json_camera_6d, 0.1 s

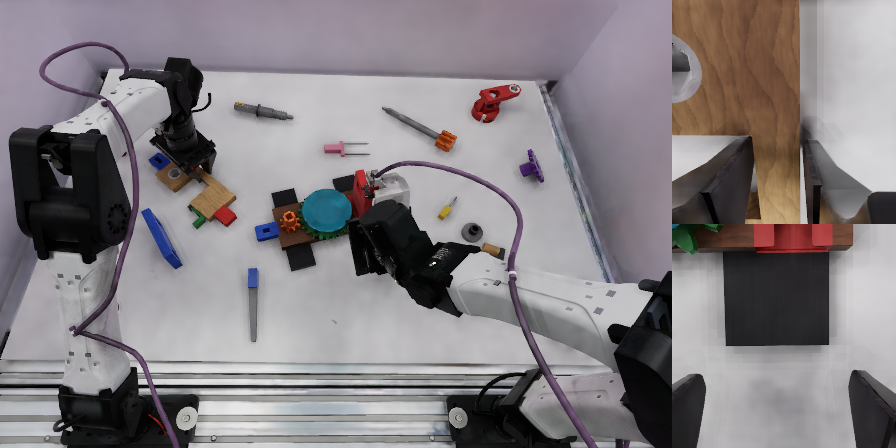R 73 44 718, -22 -28 94, 96 -24 15, 62. L -292 -111 819, -23 30 93, 64 -67 37, 23. Camera 704, 3 -46 -89
{"right": {"position": [0.073, 0.044, 0.718], "rotation": [-0.185, -0.929, -0.320, 0.958, -0.243, 0.152], "gripper": 0.062}, "left": {"position": [-0.292, -0.111, 0.819], "rotation": [-0.737, -0.676, 0.034, 0.636, -0.675, 0.374], "gripper": 0.023}}

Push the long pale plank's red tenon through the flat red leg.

{"right": {"position": [0.073, 0.044, 0.718], "rotation": [-0.185, -0.929, -0.319, 0.958, -0.243, 0.151], "gripper": 0.062}, "left": {"position": [-0.292, -0.112, 0.817], "rotation": [-0.741, -0.671, 0.031, 0.631, -0.679, 0.375], "gripper": 0.000}}
